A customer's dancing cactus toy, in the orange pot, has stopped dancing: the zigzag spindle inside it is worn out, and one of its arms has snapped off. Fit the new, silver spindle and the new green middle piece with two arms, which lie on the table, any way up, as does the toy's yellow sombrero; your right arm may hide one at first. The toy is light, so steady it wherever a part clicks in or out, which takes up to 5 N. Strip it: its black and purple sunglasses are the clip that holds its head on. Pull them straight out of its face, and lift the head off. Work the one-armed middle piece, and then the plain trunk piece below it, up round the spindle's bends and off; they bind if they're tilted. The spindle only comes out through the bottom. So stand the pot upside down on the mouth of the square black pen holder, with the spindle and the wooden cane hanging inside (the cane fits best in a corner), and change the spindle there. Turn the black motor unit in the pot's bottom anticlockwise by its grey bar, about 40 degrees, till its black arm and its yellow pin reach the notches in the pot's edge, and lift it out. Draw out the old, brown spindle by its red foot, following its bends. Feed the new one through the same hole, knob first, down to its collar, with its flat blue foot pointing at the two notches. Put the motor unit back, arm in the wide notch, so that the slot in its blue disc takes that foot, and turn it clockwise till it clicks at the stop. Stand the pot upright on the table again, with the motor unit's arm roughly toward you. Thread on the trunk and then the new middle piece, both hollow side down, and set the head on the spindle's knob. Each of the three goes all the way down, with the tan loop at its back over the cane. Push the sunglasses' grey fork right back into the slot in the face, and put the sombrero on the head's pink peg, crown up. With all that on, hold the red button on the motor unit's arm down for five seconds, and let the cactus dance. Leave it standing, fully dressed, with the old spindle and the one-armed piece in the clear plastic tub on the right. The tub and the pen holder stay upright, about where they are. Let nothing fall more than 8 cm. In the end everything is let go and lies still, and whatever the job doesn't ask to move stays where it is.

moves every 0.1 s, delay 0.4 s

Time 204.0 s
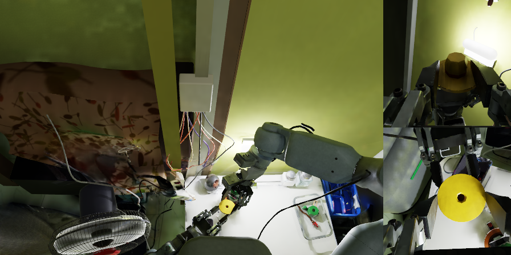C560 R529766322465584458452523585056e619663305 L533769322580502560441519578030e398755225

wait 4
R500500500500500500514
R500500500500500500513
R500500500500499500510
hold
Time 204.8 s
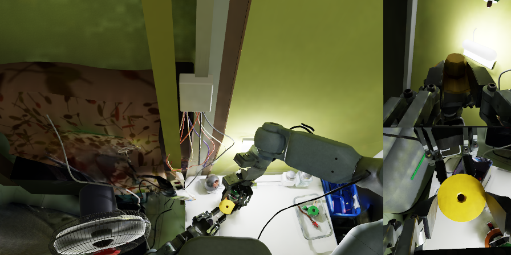C560 R529766322465584458452523585056e619663305 L533769322580502560441519578024e398755225

hold
hold
hold
R506488506
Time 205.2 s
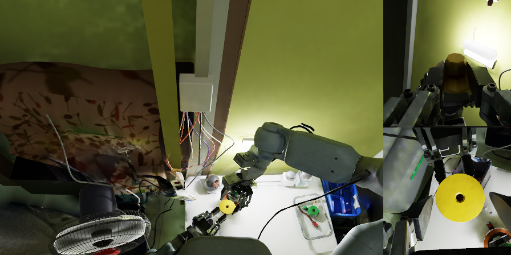C560 R529766322465584458452522585067e619663304 L533768322580502560441519578024e398755225

R511476513
R509477515501502500500
R510491510503508500460
R513500506505512500460e518492475 Le494497510
R516507501506515500460e524495468 L500501500481500486490e496498507
R515510498506517500462 L501500500463500472490
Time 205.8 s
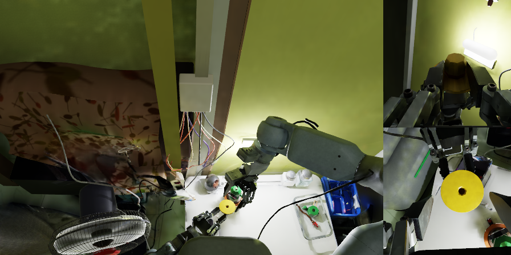C560 R532759325466584458451523584067e621661302 L533768322580502560441519578024e398755226

R516512496505518500474 L500499500458500468490
R515512496506517500489 L499501500457500469490
R514513496506517500500 L499502501457500469490
R512513495506517501500 L500500500457500468490
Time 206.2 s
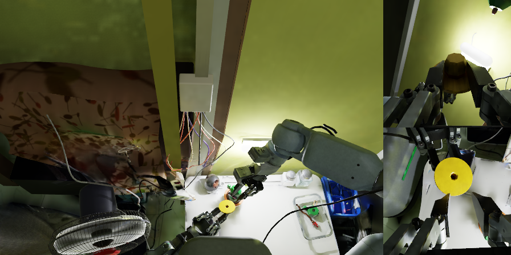C560 R537761328459586471468516593019e627660293 L533768322581502559446543572024e397755227

R511513496506517502500 L500501500457500469490
R509513496505517503500 L499502500457500469490
R507515496505516504500e516524462 L499502499457500469490
R506516496505516505500e514527462 L500503499456500469490
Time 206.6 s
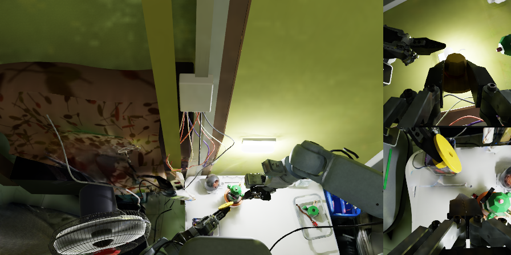C560 R544767328453588494497505600000e640667276 L533766322581498559490598517024e401756222

R504517495504516506500 L501503499456500469490
R502518496504516507500 L501502498457501469490
R500518496504516508500 L507504509470500480490
R499520495504516509500 L513507521483498492490
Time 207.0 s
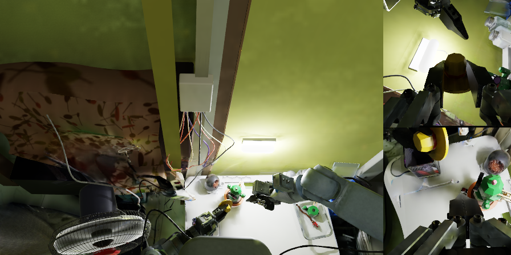C560 R548773329449585514522497598000e648679259 L532765324580497561537581455024e406758216

R498521495504515510500 L516507526486498495490
R496521496504515510500 L517507524485498495490
R497521496504516510500 L516507525486498495490
R497520495503514510500e493521474 L516506523487499495490
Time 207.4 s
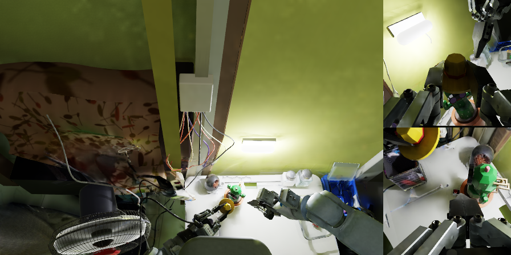C560 R549779329446579530542494590000e652693245 L532766328578499563558541429024e412761214

R497514495501509506500 L511505514492500497490
R499512498501508505500 L509503511493500498490
R499509501503508505500 L509506512492500498490
R500512498502507505500 L509502512494500497490
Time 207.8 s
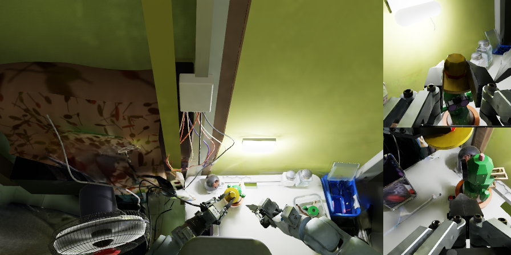C560 R548788329444567550564496577000e650706230 L538770340575507566564517425024e424771219

R500509499501506504500 L507504509494500498490
R501507500500505503500 L506503505496500499490
R500502501 L504503503
L504506501498501500490e494500509
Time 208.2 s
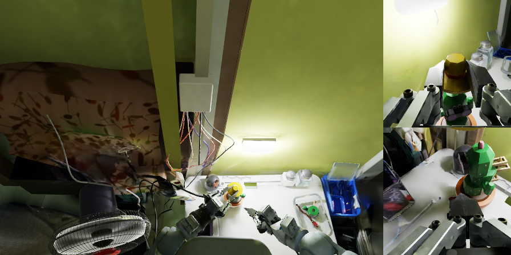C560 R548792328445562556571499570000e648711226 L540772345575510566565509425024e430775223

L504506501e493500509
L504506500499501500490
L504507499
L504506499498501499490
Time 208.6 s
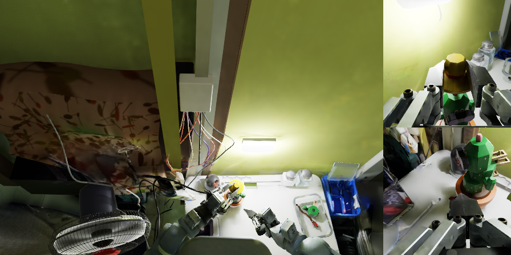C560 R548794328446560559574501567000e647714223 L541773348574512566566504425024e433777225

L504504498
L504501498e495500505
L503500498e495499505
L503501497
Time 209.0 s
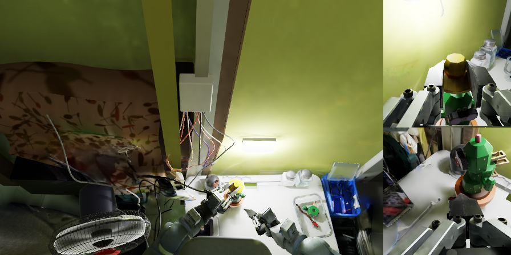C560 R548794328446560560575501567000e647714223 L542775349574513566567502426024e432777227

L503501497
L503501497
L502501498
hold
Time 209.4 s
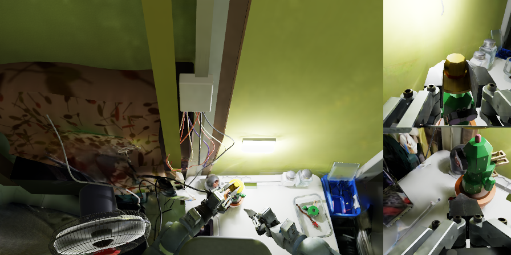C560 R548794328446560560575501567000e647714223 L542776350574513566567501426024e431777228

hold
hold
L500503500
L500506501
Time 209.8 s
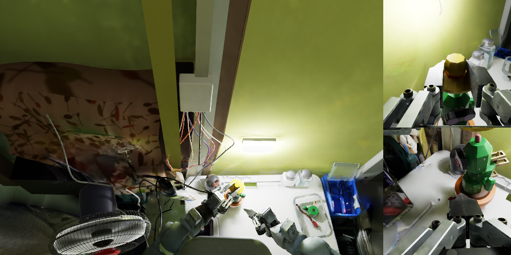C560 R548794328446560560575501567000e647714223 L543776349574513566566501425024e431777228

L501506501
L501506500
L500505500
L500506500
L500507500e495499503
L500508500e494499504
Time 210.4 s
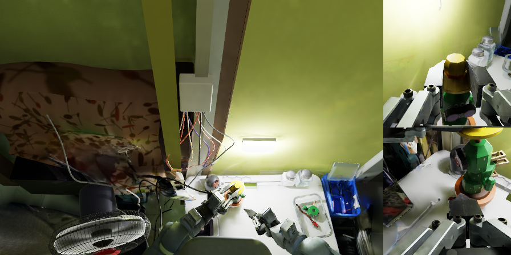C560 R548794328446560560575501567000e647714223 L543778349574513565566501425024e431777228

L500504501
L500503501
L500503501
L500504501
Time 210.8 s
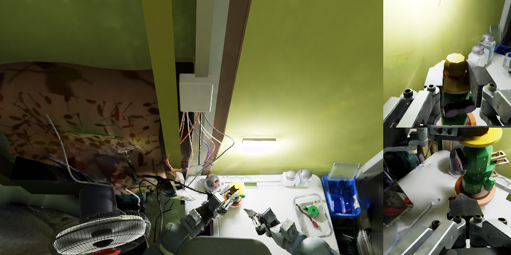C560 R548794328446560560575501567000e647714223 L543781349574513565566501425024e430777228

L500503501
hold
hold
hold
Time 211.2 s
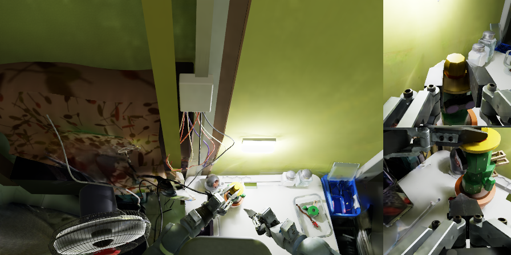C560 R548794328446560560575501567000e647714223 L543783349575514565566501425024e429777229

hold
L500501500500500500532
L500500500500500500532
L500499500500500500528
L500498500501500500510
R491512503501502500500 L492495493
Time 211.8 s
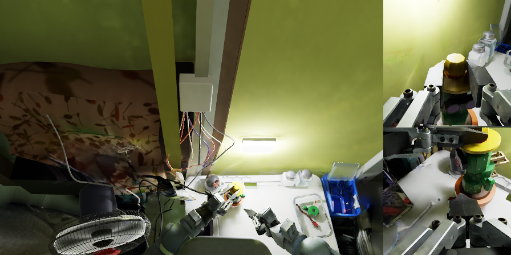C560 R548794328446560560575501567000e647714223 L543783349575513565566501425027e430777229

R483524506501505500500 L484493486
R485520502499503501500 L486495488
R485518504500504501500 L484494487
R483525507501505500500 L479492482500500500500
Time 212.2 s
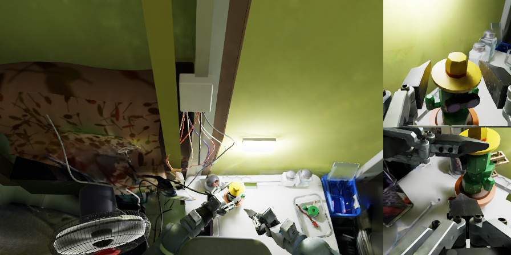C560 R547795329447559561576499565000e646718222 L542783348575513565566502425055e428776228

R485520502499503501500 L484495487
R492515505499502500500 L484494486499500500500
R495514508501503500500 L480494483499501501500
R494516505 L480495482
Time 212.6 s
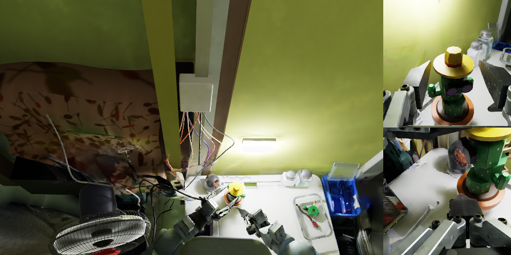C560 R540804331451558565580500560000e640732220 L535781342574514565566502425055e422771222

R497510502 L489496490
R498506503 L492497491
R497506504500501500500 L490497491
R497507503 L490497491499500501500
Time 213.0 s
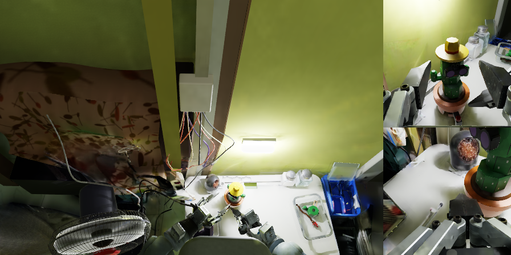C560 R537810333453558567582500558000e634742219 L528780336575515565565502424055e415765217

R499507502 L492498492
R500506502 L494496494
R499504502 L494498495
R498503501499501500500 L494497496
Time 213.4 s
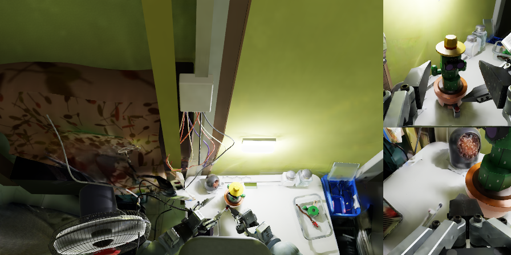C560 R536812334453558567582500557000e632745219 L525779333575516564565502424055e411761214

R498504501 L494498495
R498504501 L495498495
R500503501 L496498497
L498498499
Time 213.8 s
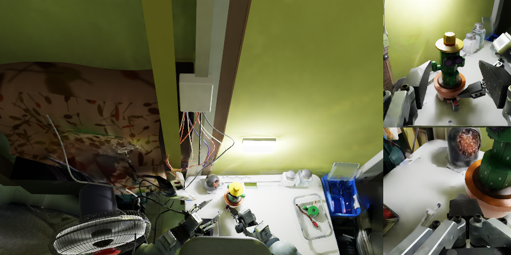C560 R536814336454558567583500556000e631747220 L522779330575517564565502424055e409758211

L499498500
hold
hold
hold
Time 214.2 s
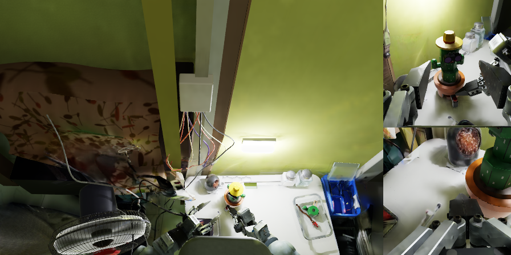C560 R536815336455558567583501556000e630749220 L521779329575517564565502424055e407756210

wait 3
R499502501
R498505502
R498506503
R498504502
R499504501
R500505500
R500505500
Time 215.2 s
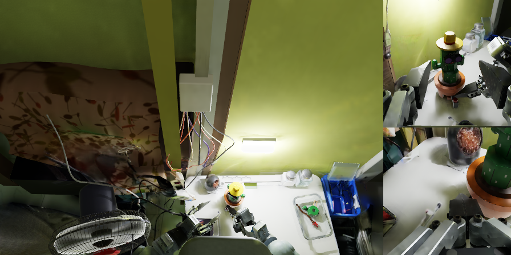C560 R535817337454558567583501556000e629750220 L521778329575516564565502424055e407756210

R500505501
R500506500
R501507499
R501504499
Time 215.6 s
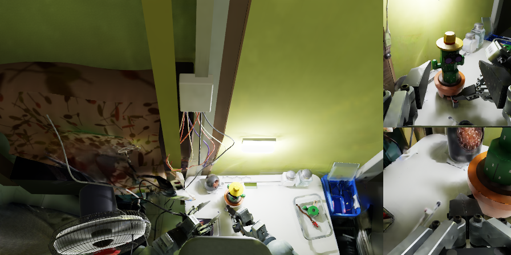C560 R535818337455559567583501556000e628751220 L521778329575516564565502424055e407756210

R501504499
R502504499
R502504498
R502504498
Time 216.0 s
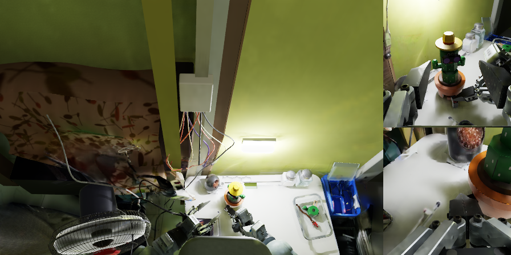C560 R534819337454558568583501556000e628752220 L521778329575516564565502424055e407756210

R502504498
R502503498
R500500500
hold
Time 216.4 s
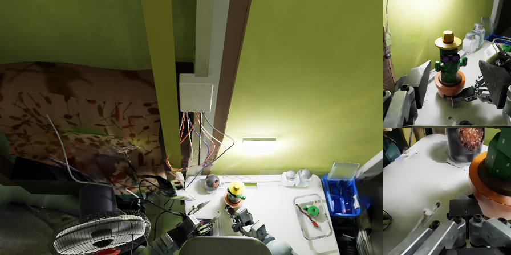C560 R534819337454558568583501556000e627752220 L521778329575516564565502424055e407756210

hold
hold
hold
hold
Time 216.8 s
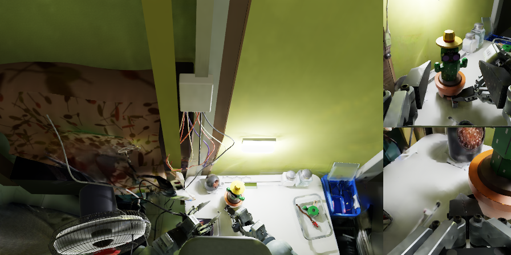C560 R534819337454558567583501556000e627752221 L521778329575516564565502424055e407756210

hold
hold
hold
hold
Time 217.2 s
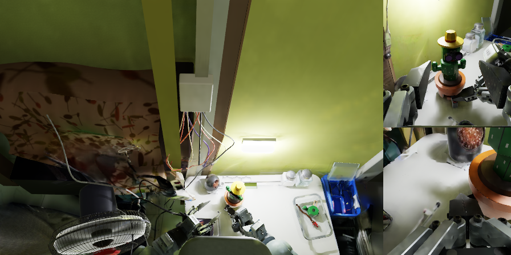C560 R534819337454558567583501556000e627752221 L521778329575516564565502424055e407756210

hold
hold
hold
hold
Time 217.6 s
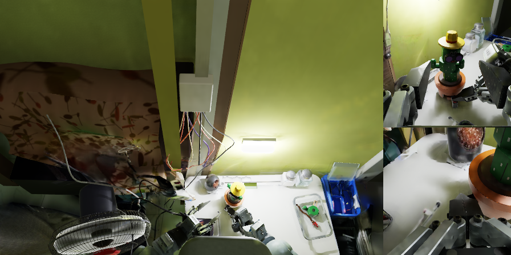C560 R534819337454558567583501556000e627752221 L521778329575516564565502424055e407756210

hold
hold
hold
hold
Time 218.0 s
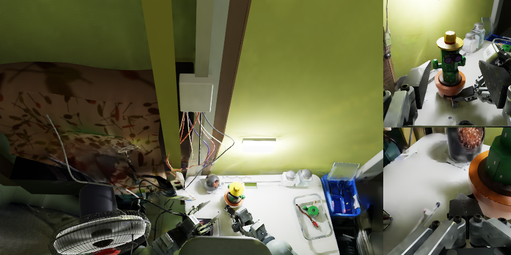C560 R534819337454558567583501556000e627752221 L521778329575516564565502424055e407756210

hold
hold
hold
hold
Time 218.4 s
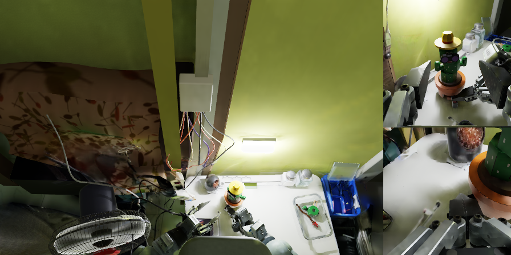C560 R534819337454558567583501556000e627752221 L521778329575516564565502424055e407756210

hold
hold
hold
hold
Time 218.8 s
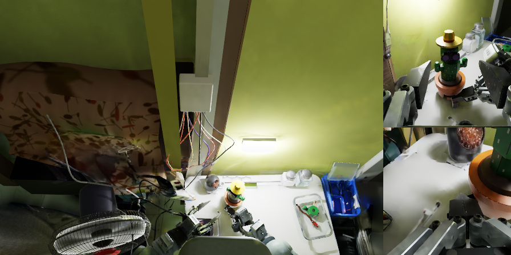C560 R534819337454558567583501556000e627752221 L521778329575516564565502424055e407756210

hold
hold
hold
hold
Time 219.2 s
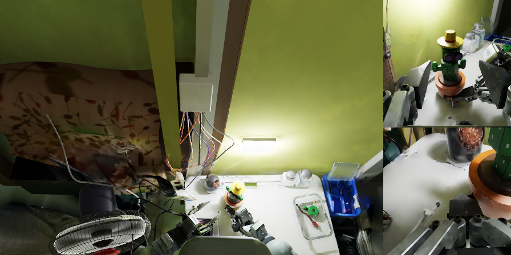C560 R534819337454558567583501556000e627752221 L521778329575516564565502424055e407756210

hold
hold
hold
hold
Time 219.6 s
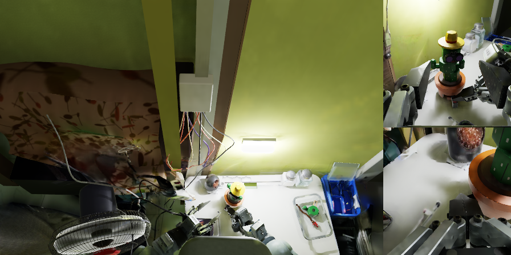C560 R534819337454558567583501556000e627752221 L521778329575516564565502424055e407756210

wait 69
R503490495
R506480491
R514469482
R519462476
R523459475502499501540
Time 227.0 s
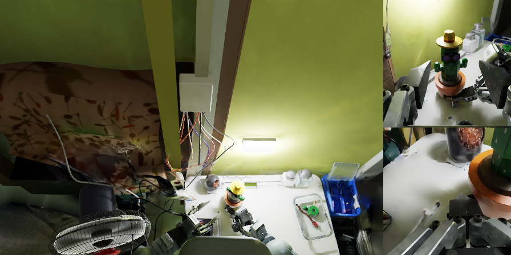C560 R534819337455559567583501556000e628750220 L521778329575516564565502424055e407756210

R523458477502499501540
R513473488502500501540
R499487497502499501533
R497494501501500501520
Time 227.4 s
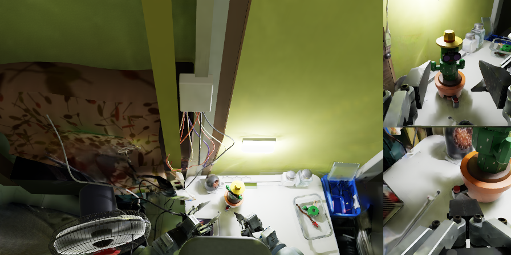C560 R544808327455559566583501555007e637734217 L521778329575516564565502424055e407756210

R498494503501500501510
R498494503
R497494503
R497495502
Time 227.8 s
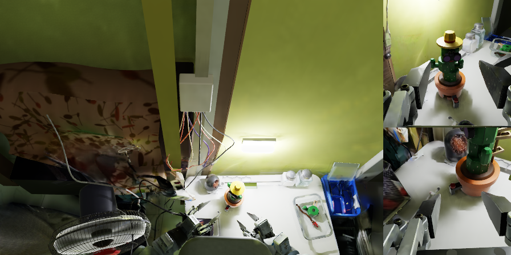C560 R548803323455559567583501556054e643721216 L521778329575516564565502424055e407756210

R499497501
hold
hold
hold
